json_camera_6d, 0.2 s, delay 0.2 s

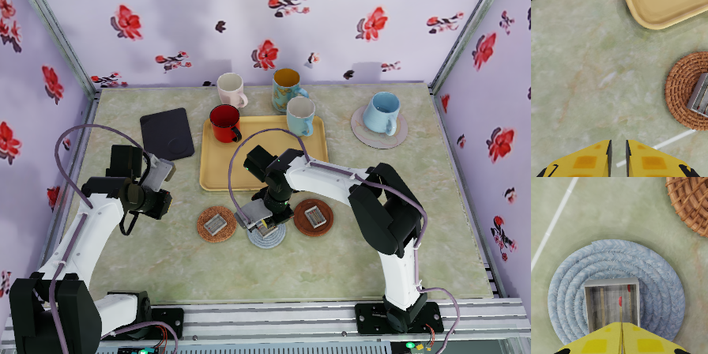R 4 116 991, -22 61 76, -56 -72 41, 0. L -256 61 934, 18 14 97, 93 31 -22, 9. Camera 955, 0 -51 -86
{"right": {"position": [0.004, 0.116, 0.991], "rotation": [-0.799, 0.338, -0.497, -0.560, -0.719, 0.411], "gripper": 0.000}, "left": {"position": [-0.256, 0.061, 0.934], "rotation": [0.332, -0.941, 0.069, 0.925, 0.310, -0.218], "gripper": 0.009}}

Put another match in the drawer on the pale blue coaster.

{"right": {"position": [0.004, 0.123, 0.988], "rotation": [-0.771, 0.365, -0.522, -0.595, -0.704, 0.387], "gripper": 0.000}, "left": {"position": [-0.256, 0.062, 0.934], "rotation": [0.332, -0.941, 0.071, 0.926, 0.310, -0.216], "gripper": 0.008}}
